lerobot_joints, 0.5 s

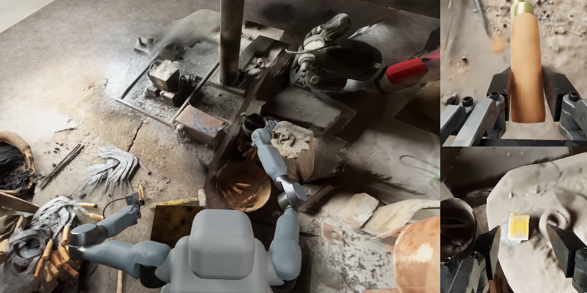R joints 1 72 -23 45 87 -21 62, 816 -344 383, 60 -47 -65, -61 -79 0, 48. L joints 31 -22 56 -75 -100 -3 -16, 448 525 87, 57 15 -81, 26 -97 0, 28. Camera -85 11 1614, 53 0 -85, 2 -100 2
{"right_j1.pos": 0.9, "right_j2.pos": 72.0, "right_j3.pos": -22.6, "right_j4.pos": 45.3, "right_j5.pos": 86.6, "right_j6.pos": -20.7, "right_j7.pos": 62.0, "right_grip.pos": 47, "left_j1.pos": 30.6, "left_j2.pos": -21.8, "left_j3.pos": 55.7, "left_j4.pos": -75.4, "left_j5.pos": -100.3, "left_j6.pos": -3.4, "left_j7.pos": -15.9, "left_grip.pos": 28}

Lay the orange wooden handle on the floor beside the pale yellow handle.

{"right_j1.pos": 0.9, "right_j2.pos": 72.0, "right_j3.pos": -22.6, "right_j4.pos": 45.3, "right_j5.pos": 86.6, "right_j6.pos": -20.7, "right_j7.pos": 62.0, "right_grip.pos": 46, "left_j1.pos": 36.7, "left_j2.pos": -25.8, "left_j3.pos": 54.1, "left_j4.pos": -66.6, "left_j5.pos": -103.6, "left_j6.pos": -7.9, "left_j7.pos": -13.0, "left_grip.pos": 0}
